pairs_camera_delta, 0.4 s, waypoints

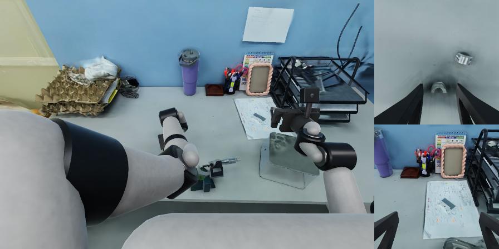R 336 -49 628, 0 -50 86, 100 -1 0, 89. L -69 109 824, -6 55 83, 96 -19 20, 36. Base. Camera 678, -1 -70 -71

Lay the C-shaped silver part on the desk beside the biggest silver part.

R: position x=+0 y=+0 z=+0 | L: position x=-4 y=+0 z=-1 rotation rx=-0.1 ry=-0.6 rz=-0.1 grip=+2 | base forward=+0 left=+0 turn_left=+0.0
